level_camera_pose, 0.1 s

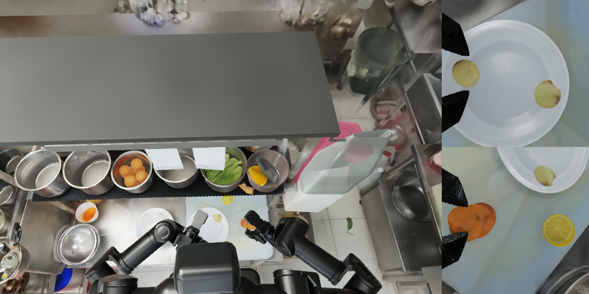R 146 1362 262, -27 90 35, 68 -8 73, 36. L -105 1365 206, 11 98 19, 88 -1 -47, 51. Camera 1411, 0 90 45, 100 0 0
R536841316473590535568492573036 L474841302511598519588499453051

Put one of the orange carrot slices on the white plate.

R536838316473590536568491573033 L474841302511598519588500453052
